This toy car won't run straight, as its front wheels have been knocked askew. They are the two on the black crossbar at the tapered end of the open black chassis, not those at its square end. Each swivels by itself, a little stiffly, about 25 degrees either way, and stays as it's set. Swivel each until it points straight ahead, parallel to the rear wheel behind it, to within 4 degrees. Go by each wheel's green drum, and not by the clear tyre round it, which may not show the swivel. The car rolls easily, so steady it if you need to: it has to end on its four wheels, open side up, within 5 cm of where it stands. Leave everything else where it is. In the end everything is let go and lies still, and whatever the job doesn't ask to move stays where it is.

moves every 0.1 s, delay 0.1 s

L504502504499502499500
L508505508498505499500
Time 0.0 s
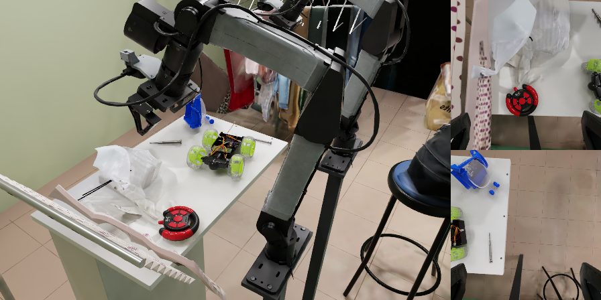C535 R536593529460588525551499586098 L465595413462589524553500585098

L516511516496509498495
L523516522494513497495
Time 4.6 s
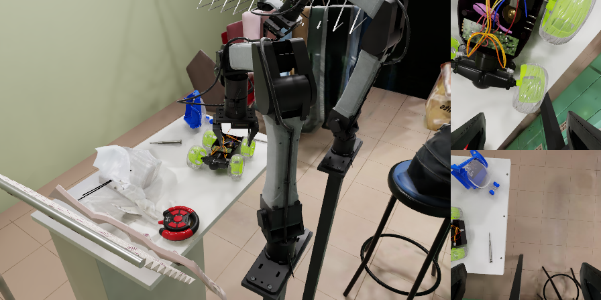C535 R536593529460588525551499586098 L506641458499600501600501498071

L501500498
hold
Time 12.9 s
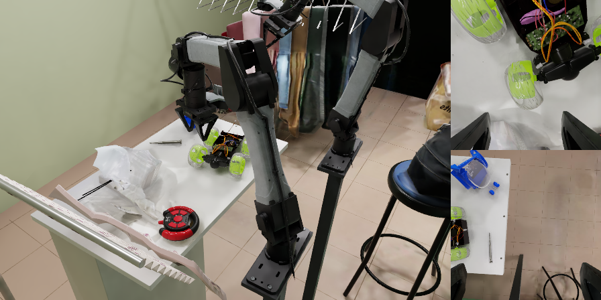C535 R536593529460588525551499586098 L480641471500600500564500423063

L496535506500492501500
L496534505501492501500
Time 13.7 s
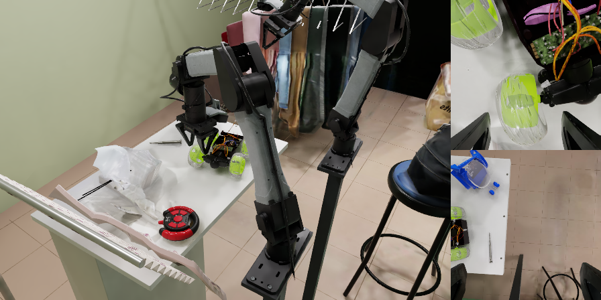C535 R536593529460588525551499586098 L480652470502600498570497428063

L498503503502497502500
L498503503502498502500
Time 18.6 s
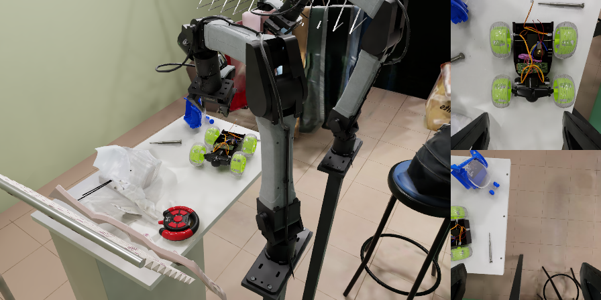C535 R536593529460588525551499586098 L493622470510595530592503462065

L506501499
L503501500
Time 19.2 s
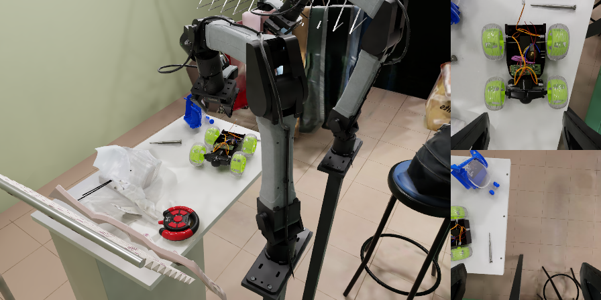C535 R536593529460588525551499586098 L495622470512595530592500461065

hold
hold
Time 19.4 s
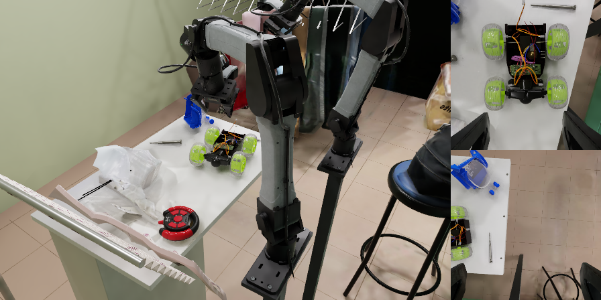C535 R536593529460588525551499586098 L495622470512595530592500461065

hold
hold
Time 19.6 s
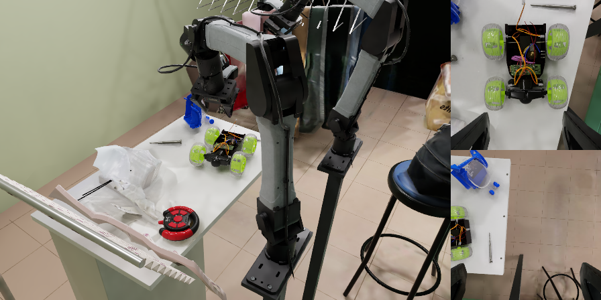C535 R536593529460588525551499586098 L495622470512595530592500461065

hold
hold
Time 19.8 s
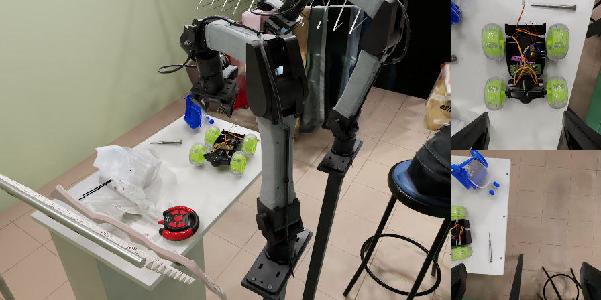C535 R536593529460588525551499586098 L495622470512595530592500461065

hold
hold
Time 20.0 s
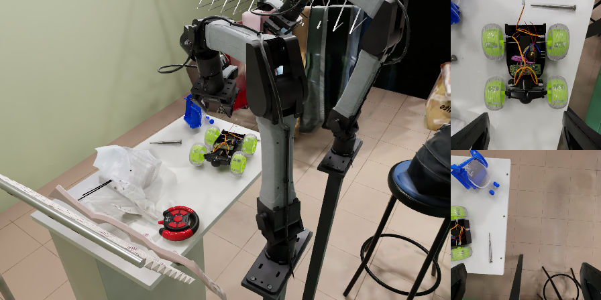C535 R536593529460588525551499586098 L495622470512595530592500461065

hold
hold
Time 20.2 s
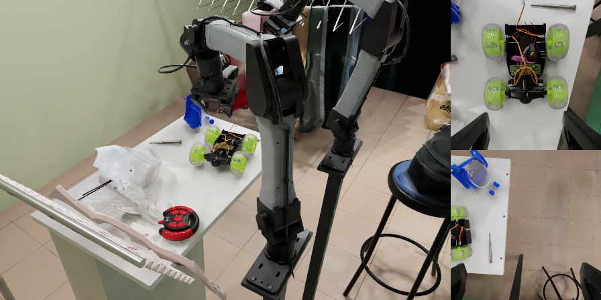C535 R536593529460588525551499586098 L495622470512595530592500461065

done
